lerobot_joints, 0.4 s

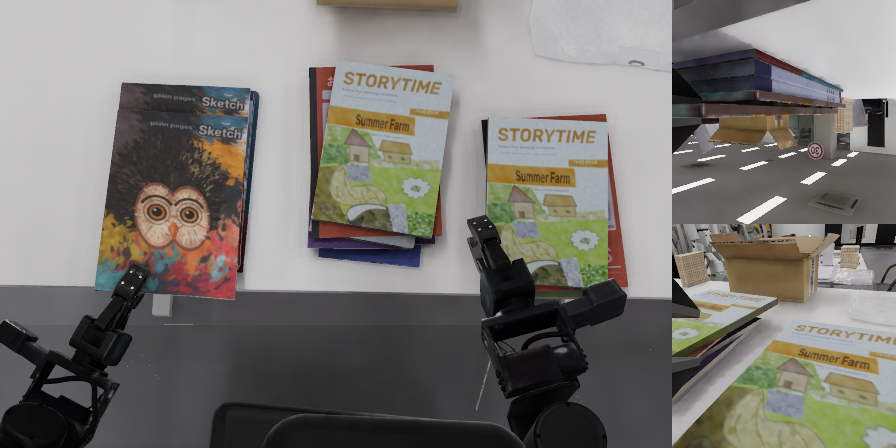R joints 21 -26 26 -110 -104 -13 -14, 376 -138 98, 83 30 -47, -44 -17 -88, 31. L joints 12 50 -50 -72 135 -5 -63, 288 316 44, 93 -38 0, 0 0 100, 8. Camera 138 31 1152, 22 2 -98, 9 -100 0
{"right_j1.pos": 20.6, "right_j2.pos": -26.3, "right_j3.pos": 26.3, "right_j4.pos": -110.0, "right_j5.pos": -103.6, "right_j6.pos": -12.8, "right_j7.pos": -14.2, "right_grip.pos": 29, "left_j1.pos": 11.8, "left_j2.pos": 49.8, "left_j3.pos": -49.8, "left_j4.pos": -71.6, "left_j5.pos": 134.6, "left_j6.pos": -4.5, "left_j7.pos": -62.9, "left_grip.pos": 7}

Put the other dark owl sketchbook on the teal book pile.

{"right_j1.pos": 19.5, "right_j2.pos": -25.6, "right_j3.pos": 25.5, "right_j4.pos": -110.4, "right_j5.pos": -104.1, "right_j6.pos": -12.3, "right_j7.pos": -17.4, "right_grip.pos": 29, "left_j1.pos": 11.0, "left_j2.pos": 49.0, "left_j3.pos": -50.1, "left_j4.pos": -70.0, "left_j5.pos": 134.4, "left_j6.pos": -3.9, "left_j7.pos": -63.2, "left_grip.pos": 0}
